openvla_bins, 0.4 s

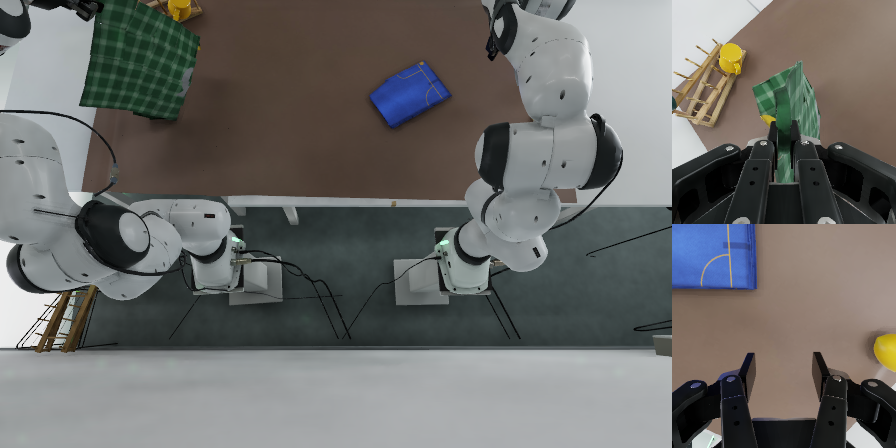R 464 -490 1064, 0 24 97, 85 -51 13, 51. L -530 -481 821, 20 -28 94, 75 66 4, 12. Camera 1139, 0 -25 -97

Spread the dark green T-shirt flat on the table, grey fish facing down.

128 128 128 128 128 128 148 76 146 85 128 115 50 0
